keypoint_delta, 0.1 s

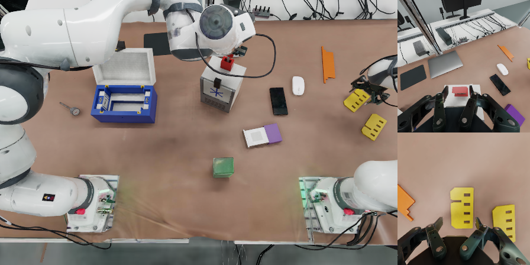R 768 891 469, 0 100 -1, 65 -1 -76, 85. L 102 620 537, 20 83 52, 91 3 -40, 56. Camera 933, -2 95 31, 100 2 0

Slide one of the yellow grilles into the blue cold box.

R491492485501500500500500500 L500500500504500498496500502
